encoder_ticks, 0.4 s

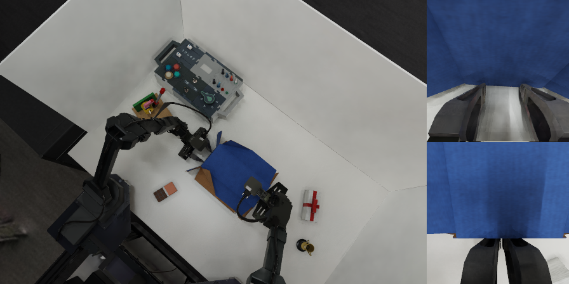R joints 14 15 24 10 50 -80, 355 -166 110, -1 16 -99, 100 0 -1, 0. L joints -2 39 27 -74 53 148, 362 123 13, 1 -76 -64, -100 -2 1, 47. Camera 205 -39 1269, 17 13 -98, 64 -77 1
2212,2216,2317,2160,2612,1133,0,2024,2488,2351,1209,2651,3731,47

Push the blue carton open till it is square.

2243,2223,2296,2161,2616,1161,0,2021,2490,2351,1210,2652,3731,50
